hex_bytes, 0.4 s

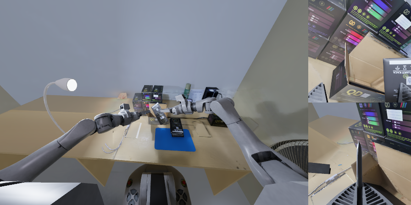R 66 434 555, -75 48 46, 62 27 73, 4. L -84 468 548, 47 48 74, 79 -61 -11, 110. Base. Camera 644, 0 54 84, 100 0 0

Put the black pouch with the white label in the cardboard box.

8D27D18E47305694E8FEEB6355478C8F1534780103800800800
